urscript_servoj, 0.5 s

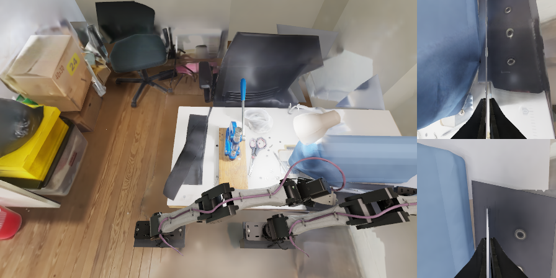R joints -82 135 115 -48 -23 21, 138 -759 79, 43 -29 -86, -88 9 -47, 3. L joints -79 141 125 -30 -11 30, 152 -396 119, 31 -63 -71, -88 9 -47, 3. Camera -93 18 984, 48 1 -88, 1 -100 -1
servoj([-1.4328, 2.3597, 2.0038, -0.8343, -0.3963, 0.3743]) # right
rq_move(246) # right
servoj([-1.3819, 2.4553, 2.1811, -0.5271, -0.1881, 0.5287]) # left
rq_move(246) # left

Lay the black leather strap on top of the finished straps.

servoj([-1.4331, 2.3542, 2.0012, -0.8393, -0.3995, 0.3703]) # right
rq_move(255) # right
servoj([-1.3837, 2.4493, 2.1834, -0.5429, -0.1967, 0.5206]) # left
rq_move(253) # left
